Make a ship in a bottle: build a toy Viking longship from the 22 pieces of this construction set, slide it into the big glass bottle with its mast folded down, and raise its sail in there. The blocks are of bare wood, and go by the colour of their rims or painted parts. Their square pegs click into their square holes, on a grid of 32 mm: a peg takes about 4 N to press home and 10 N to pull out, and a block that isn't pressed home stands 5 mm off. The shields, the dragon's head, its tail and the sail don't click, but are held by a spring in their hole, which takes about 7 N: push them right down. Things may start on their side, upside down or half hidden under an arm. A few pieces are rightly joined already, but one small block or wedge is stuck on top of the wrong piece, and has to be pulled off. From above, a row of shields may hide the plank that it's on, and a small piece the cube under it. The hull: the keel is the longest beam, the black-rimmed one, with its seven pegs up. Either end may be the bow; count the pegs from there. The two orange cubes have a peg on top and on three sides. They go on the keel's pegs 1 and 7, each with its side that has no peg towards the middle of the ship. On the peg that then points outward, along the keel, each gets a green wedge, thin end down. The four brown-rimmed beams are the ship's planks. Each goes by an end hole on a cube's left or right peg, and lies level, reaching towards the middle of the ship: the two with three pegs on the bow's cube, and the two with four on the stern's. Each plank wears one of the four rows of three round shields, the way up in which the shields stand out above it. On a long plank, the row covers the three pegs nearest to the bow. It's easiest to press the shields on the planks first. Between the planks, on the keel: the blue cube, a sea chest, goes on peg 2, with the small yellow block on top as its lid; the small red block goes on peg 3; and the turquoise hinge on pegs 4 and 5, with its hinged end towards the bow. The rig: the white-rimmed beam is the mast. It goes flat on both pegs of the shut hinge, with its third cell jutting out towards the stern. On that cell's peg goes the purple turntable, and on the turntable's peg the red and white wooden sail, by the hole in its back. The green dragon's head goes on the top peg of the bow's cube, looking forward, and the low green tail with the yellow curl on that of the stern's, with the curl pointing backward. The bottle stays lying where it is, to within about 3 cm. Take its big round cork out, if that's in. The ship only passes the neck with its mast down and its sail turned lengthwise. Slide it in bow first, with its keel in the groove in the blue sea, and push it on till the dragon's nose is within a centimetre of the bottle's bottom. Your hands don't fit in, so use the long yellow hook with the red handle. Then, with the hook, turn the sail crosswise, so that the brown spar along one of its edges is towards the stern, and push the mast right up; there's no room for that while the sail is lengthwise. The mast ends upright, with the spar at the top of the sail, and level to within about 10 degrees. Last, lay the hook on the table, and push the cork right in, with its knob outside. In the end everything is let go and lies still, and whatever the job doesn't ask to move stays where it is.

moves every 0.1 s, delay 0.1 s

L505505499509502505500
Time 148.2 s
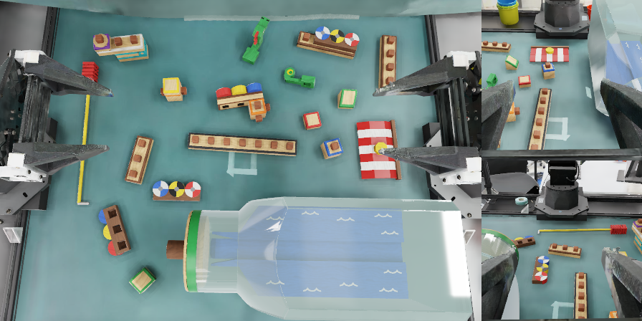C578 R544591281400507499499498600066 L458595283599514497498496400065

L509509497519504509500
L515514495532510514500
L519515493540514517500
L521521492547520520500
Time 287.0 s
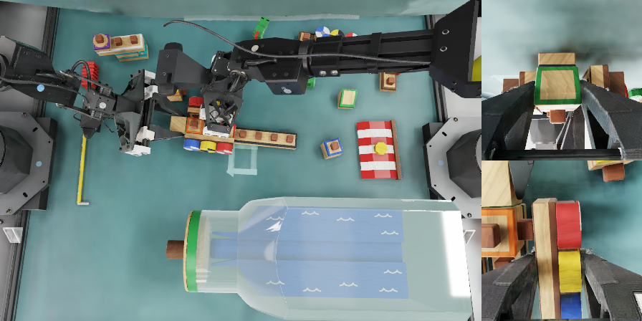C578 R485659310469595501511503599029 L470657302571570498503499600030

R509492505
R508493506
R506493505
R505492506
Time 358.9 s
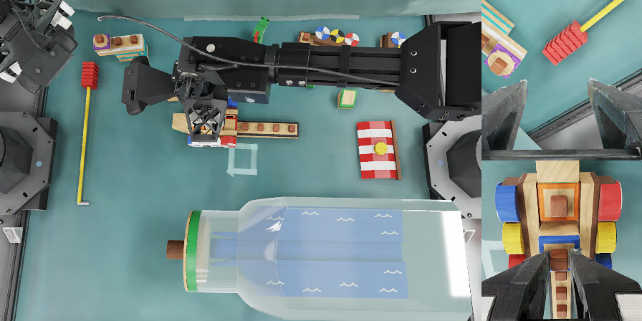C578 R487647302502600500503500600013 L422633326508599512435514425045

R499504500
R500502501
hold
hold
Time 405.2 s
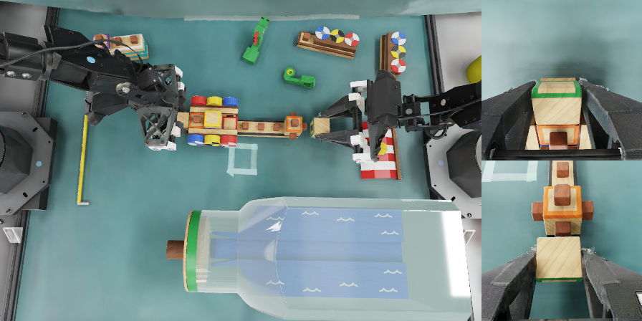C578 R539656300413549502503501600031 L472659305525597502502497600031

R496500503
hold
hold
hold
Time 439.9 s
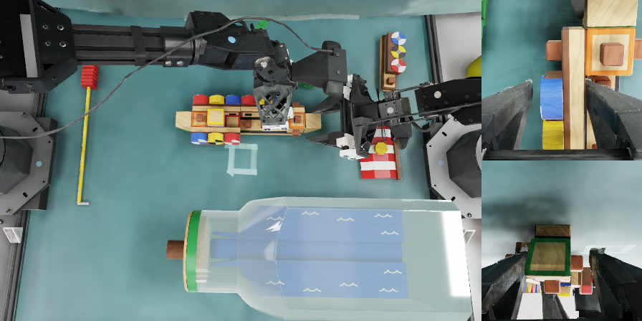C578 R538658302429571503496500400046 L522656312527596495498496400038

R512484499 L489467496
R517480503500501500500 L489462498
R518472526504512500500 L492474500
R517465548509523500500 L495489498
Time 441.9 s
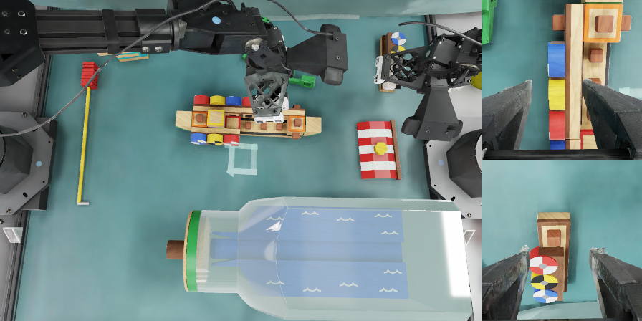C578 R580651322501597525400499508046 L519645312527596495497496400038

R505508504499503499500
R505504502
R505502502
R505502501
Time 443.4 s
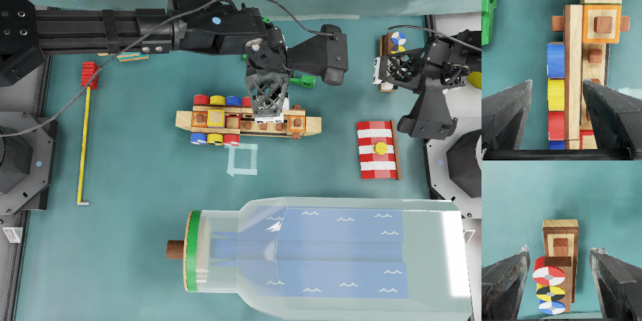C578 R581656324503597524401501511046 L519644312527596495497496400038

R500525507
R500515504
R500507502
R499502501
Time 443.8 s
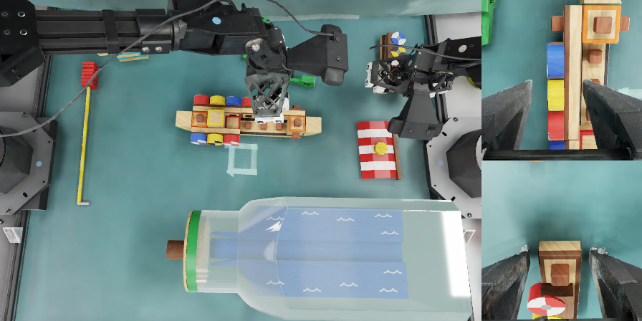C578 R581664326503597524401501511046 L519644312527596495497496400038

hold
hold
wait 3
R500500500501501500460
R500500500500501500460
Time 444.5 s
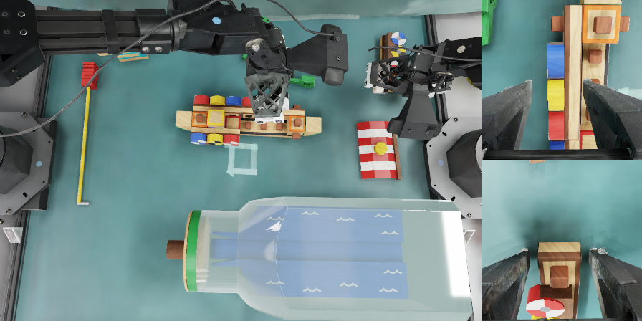C578 R581664326503597524401500511039 L519644312527596495497496400038

R500500499500500500469
R499500500500500500471
R499499500500500500471
R500499500500500500471
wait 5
R499489501 L487495504500499501500
R499478503 L476488506501498501500
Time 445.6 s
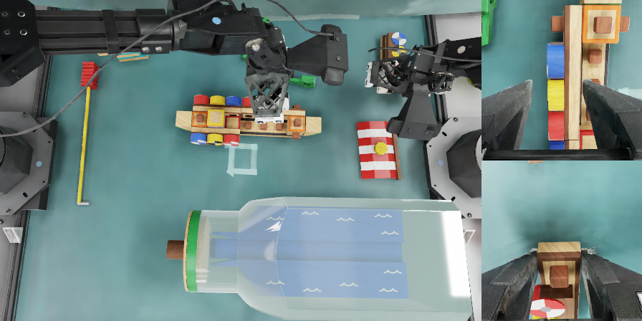C578 R582663325504597524401501512031 L518644311527596495497496400038

R493460506504499504490 L455481509501497503500
R487448509507498508490 L441478514502495503500
R476437515514493514490 L426480515502493504500
R467428520519488519490 L417483513502493505500
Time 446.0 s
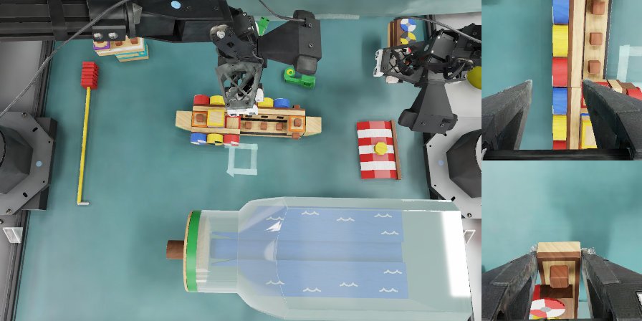C578 R579648328496595531401493509031 L501635314525597499501498400038

R454429525524479519490 L412489507501493506500
R445432529528474517490 L410496502501494506500
R436435527531469514490 L416505498501495507500
R432435524532467512490 L424509495501495506500
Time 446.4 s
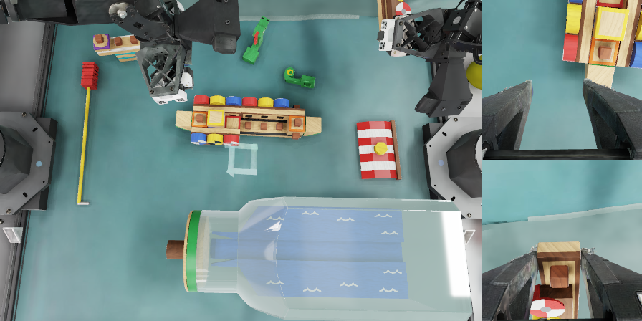C578 R566629336470582550405477480031 L476630316522598503508501400038

R428437515533465510490 L438513494500496506500
R426438508534464508490 L449515495499496506500
R425440496535463508490 L473510494495488503500
R425441487535462508490 L494503492491480499500
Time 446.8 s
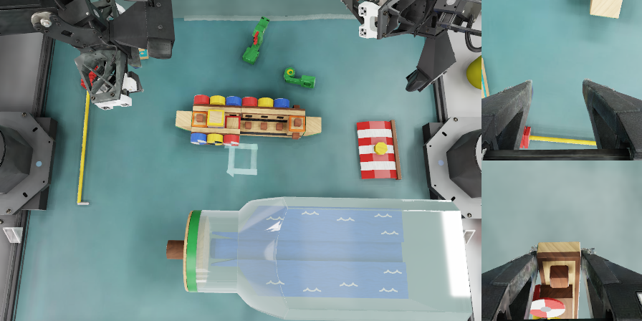C578 R543610342440555558425486435031 L457629314520598505514502401038

R427444474536460507490 L509493486484468496504
R428446465537459507490 L517485483480460493500
R433451453537459509490 L524474480475452492507
R437455445536458510490 L528468476470448492505
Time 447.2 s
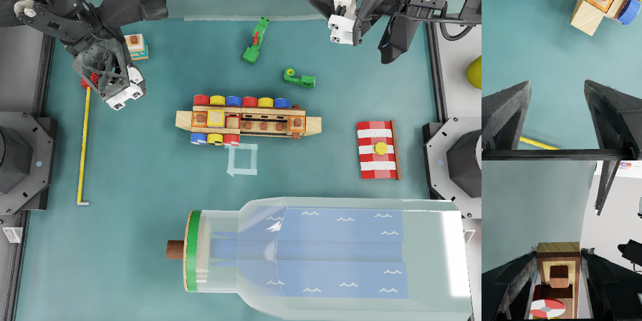C578 R519594335413529539464518408031 L460624310528596497553482417041

R443466433536455510490 L529462472466448493505
R449475427537454510490 L529459470464450495500
R456496424533454509490 L525461471465457497500
R462513424530454508490 L521463473466463499500
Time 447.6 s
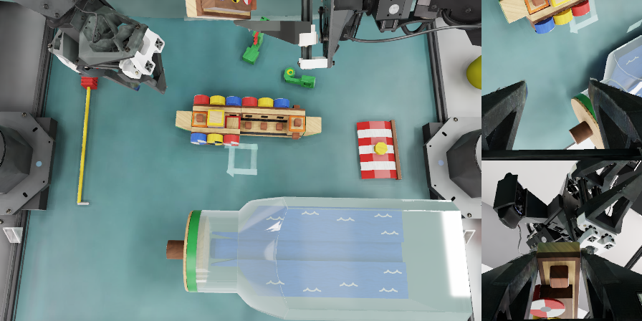C578 R499586314401513497510556418031 L469608302545588483586452482046

R468538441520463503490 L518476478473473500500
R472554458512472498490 L517488482479481501500
R478559478505484494490 L515503487487491502500
R482555491501492493490 L512513492493497503500
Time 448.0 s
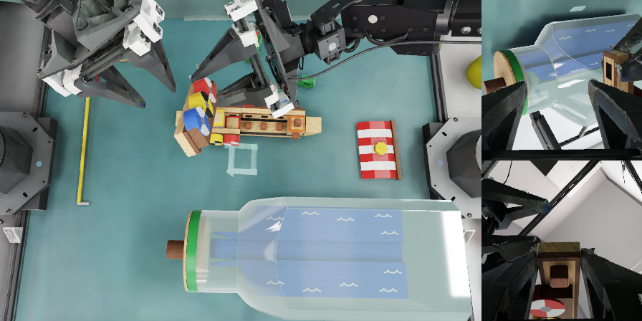C578 R487602296410519460541571442031 L474598294555580474583452527046

R486542496499496495490 L511520495496500503500
R489533496499497496490 L510523497497500504500
R493513495 L507522497497500505500
R495498496 L503520498498501505500
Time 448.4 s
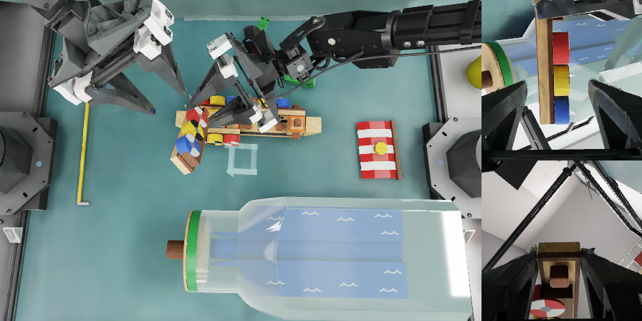C578 R484622295415528455551565443031 L477599293557578473582451530046

R496490498501499503490 L502518499498501505500
R496488497501499504490 L501518499498501505500
R496489497501499504490 L501518499498501505500
R496489497501499503490 L501518499498501505500
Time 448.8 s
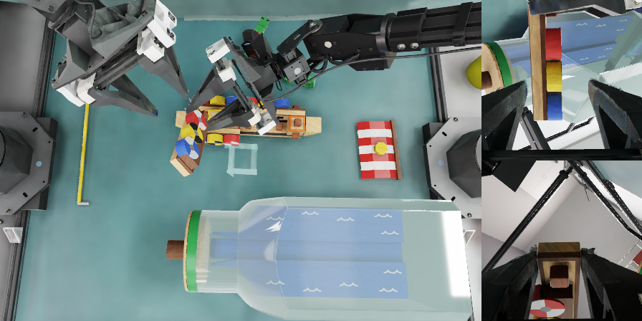C578 R483622295415527455551565443031 L477599293556578472582452530046

R498492497 L501513499498501503500
R499493499 L500508499
R500496499 L499504500
R500496499 L500502500
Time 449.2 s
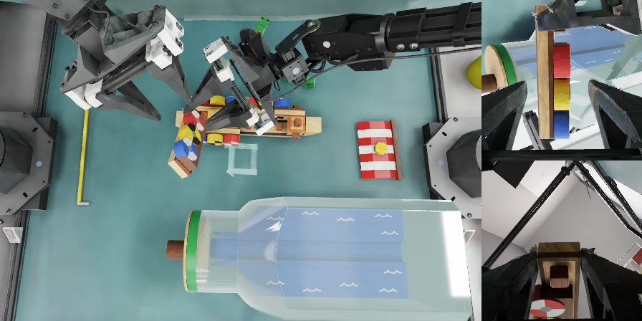C578 R483621294415526455550566444031 L478603292553579470584455530046

R500496500
R500496500
R500496500
R500497500
R500497500
R500498500
hold
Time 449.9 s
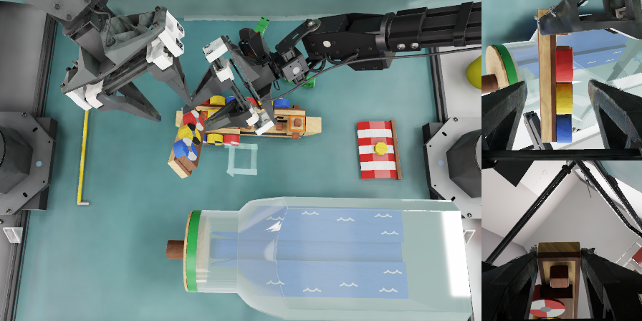C578 R482620294415526455550566444031 L478603292553579470584455530046

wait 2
L507514494500500501500
L515527489
L516528487
L514522489
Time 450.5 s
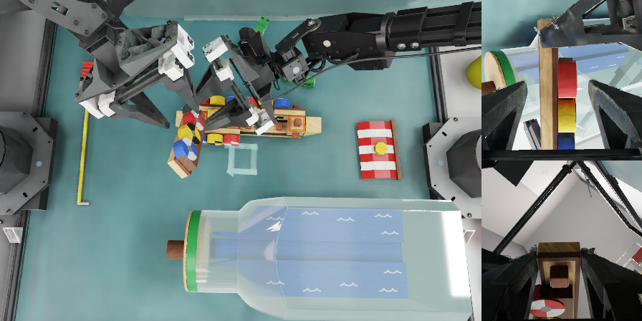C578 R482620294415526455550567444031 L481609290552580470584456530046

L508512494
L504505497
L501501499
hold
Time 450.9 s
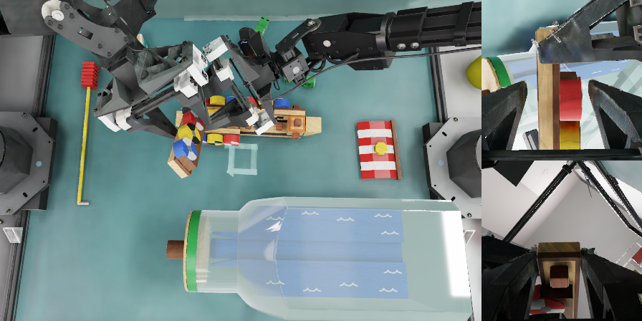C578 R482620294415526455550567444031 L483613288552580470584456530046

hold
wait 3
L500500499500501500460
L500500499500501500460
L500500499500501500468
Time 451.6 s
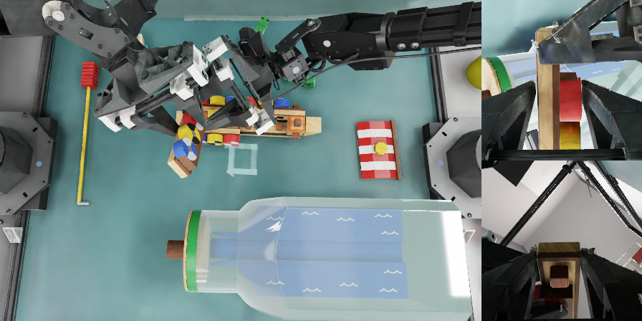C578 R482620294415526455550567444031 L483613288553580470584456530031

L500500500501501500472
L500500500501500500473
L500500499500501500473
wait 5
R500499501500500500514
R500499500500500500514
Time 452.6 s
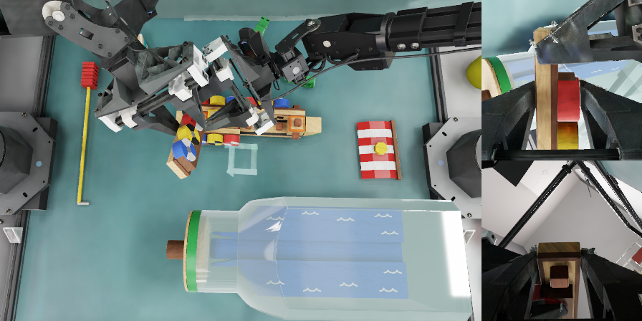C578 R482620294415526455550567445032 L483613288553580470584455530029

R511496507500500500511
R522494513 L501498502
R541501520496507492500 L494486507
R554510524491513484500 L486473512
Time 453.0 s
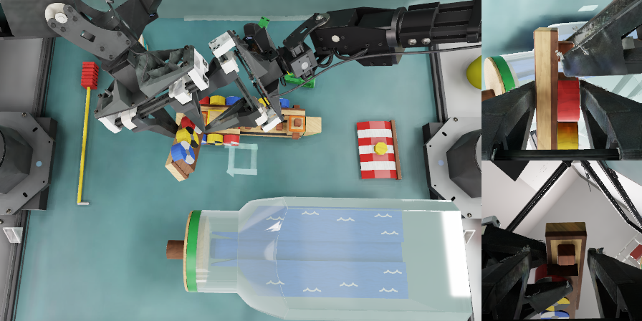C578 R487617295415525454550566444043 L483614287551580469586457528029

R564524519485522476500 L489462515502497496490
R570536513481528470500 L496457517505494493490
R575546509480532469500 L499449518507493490490
R577550508481534470500 L499440519509493487490
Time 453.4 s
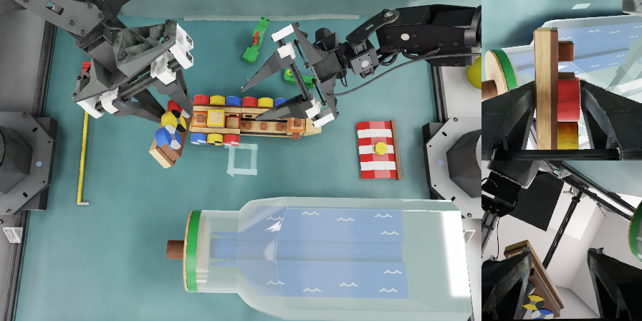C578 R509622301413541472545539420043 L480604291554580472584454529029

R578552508483535473500 L501428524516498483490
R578553508484535476500 L503420527523502480490
R570552506487531480500 L512424528534514478490
R563550505488528483500 L519430527543524479490
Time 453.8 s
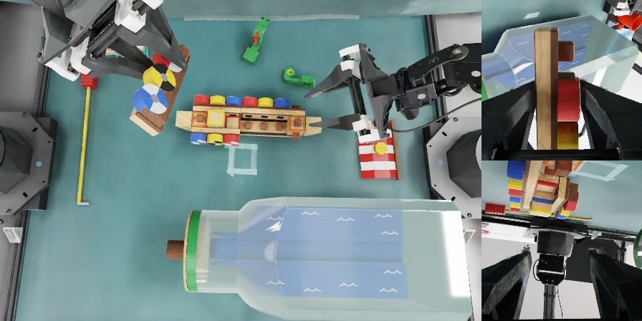C578 R538637302422562498509508401043 L482579299570571489571431508029

R538540503492518488500 L527445524547529482490
R519531502496510491500 L532457521549530486490
R506525499497503493500 L536468518550530489490
R502525495497500493500 L539473515550531491490
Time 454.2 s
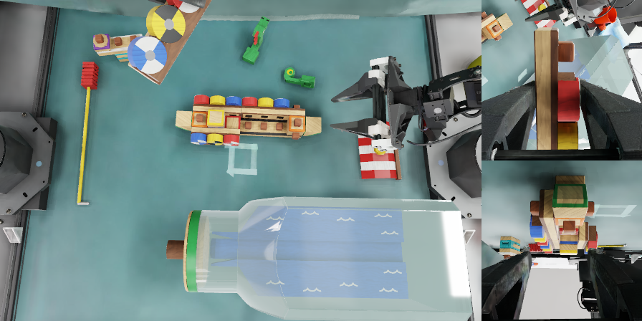C578 R546643304426566507493503400043 L490564305579561497551432447029

R500525494497499493500 L546488510549531495490
R498524495497498494500 L551500509548531498490
R500520496497499495500 L553524501539527503490
R502515498498500495500 L552540496530523507490
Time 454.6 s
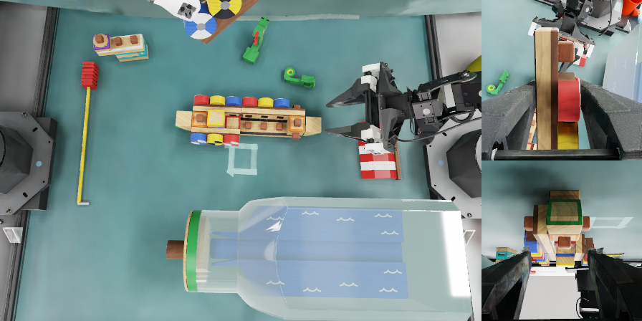C578 R544647303427568505494501400043 L507564307580560500517478404029

R503514498498500495500 L544554491518516510490
R504514497499499495500 L536559487510511512490
R504513497499499495500 L526561485504506512490
R504513497499499495500 L520563484501504513490
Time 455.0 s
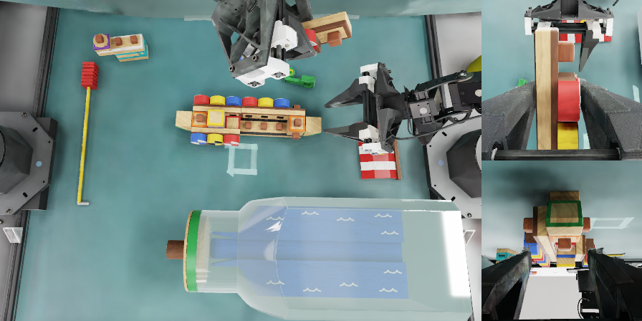C578 R544648303428569505494501400043 L521587303570572498497500400029

R504510499499499497500 L513565482499501514490
R503506499 L508567481498499515490
R502503500 L503567479498499515490
R502502500 L499568478498499516490
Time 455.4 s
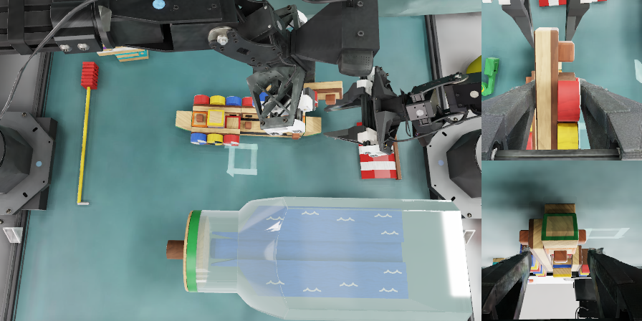C578 R545650302429571504495500400043 L526613297554584496494499400029

R502502501 L493570478499498517490
L490569478499498516490
L489561481500498514490
L489554484500498512490
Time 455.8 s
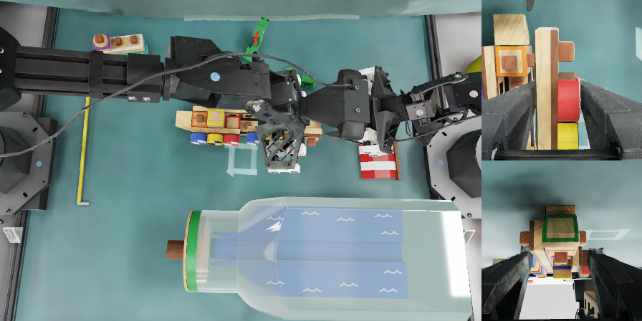C578 R545650302430571503495500400043 L525640289535594495496497400029

L491541492500499507490
L495531498500499503490
L499515504
L500505507
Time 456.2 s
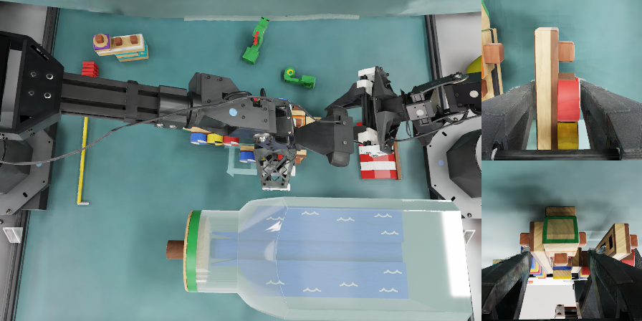C578 R545651302430571503495500400043 L522656285525597495496496400029

L501497508
L502495509500499499490
L501494508
L502492508
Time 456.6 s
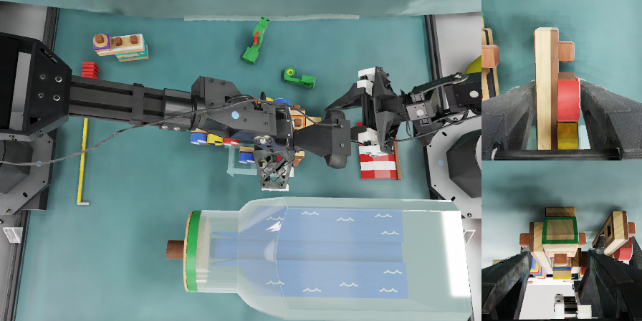C578 R545651302430571503495500400043 L522659285524597495496496400029

L503490507
L503490506
L504489506
L504489506
L503491505
L503490504
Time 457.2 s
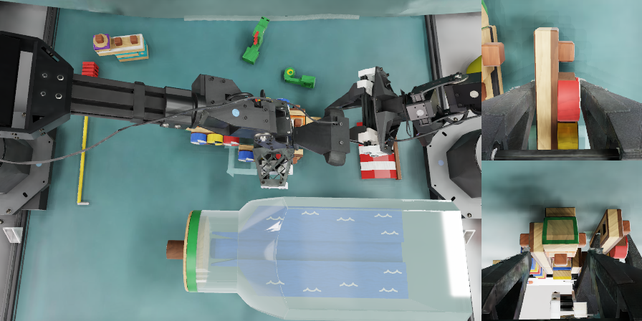C578 R545651302430571503495500400043 L521660287523597495496496400029

L503491501
L503491500
L503492499
L502493499
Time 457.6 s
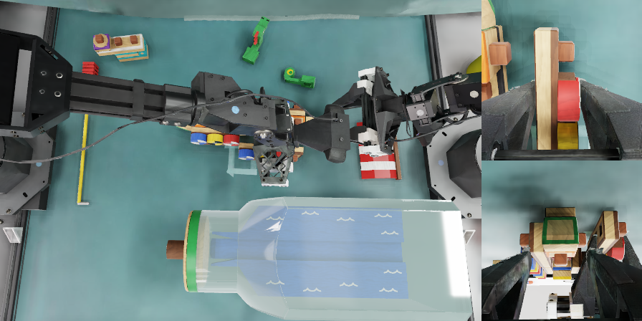C578 R545651302430571503495500400043 L522659287524597496497496400029

L501496499
hold
hold
hold
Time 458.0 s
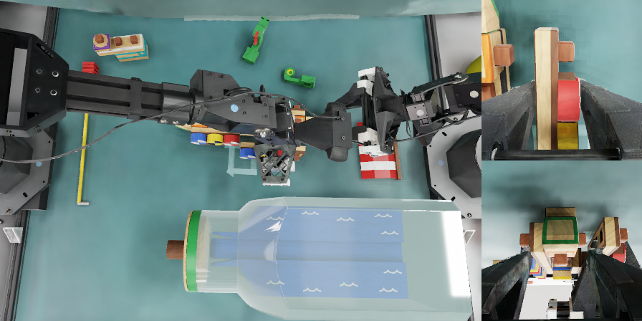C578 R545651302430571503495500400043 L522657287525597496497496400029

R490508500
R481517500500501499500
R477516500
R478513499
R485506499
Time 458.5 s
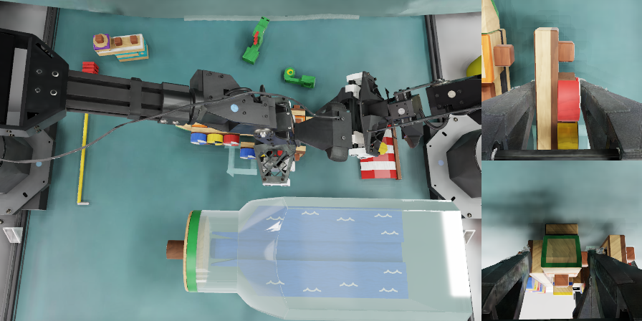C578 R541657303432573504495501400043 L522657287525597496497496400029

R490501499
R493497499
R494496499
R495496499
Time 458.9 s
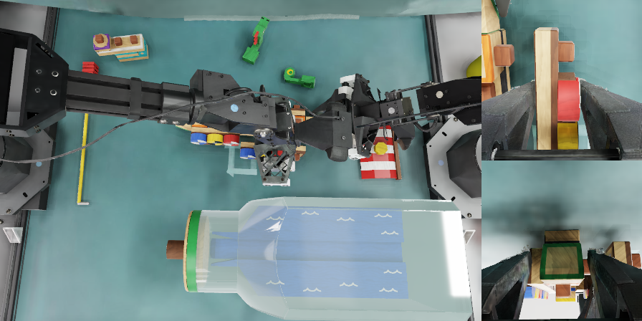C578 R539658303432573504493500400043 L522657287525597496497496400029

R495497499
R496497498
R497498499
R499499500500500501460
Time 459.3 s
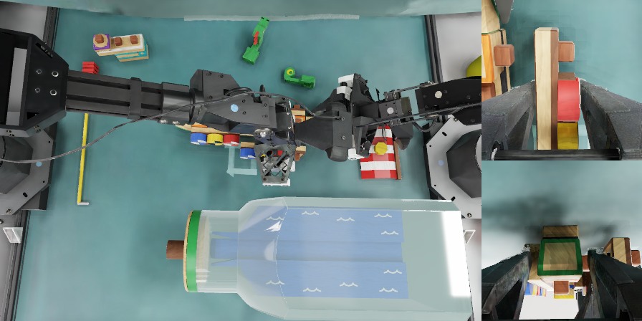C578 R538658302431572504494500400043 L522657287525597496497496400029

R500500500500500501460
R500500500500500500470
R500500500500500500471
R501500500500500500471
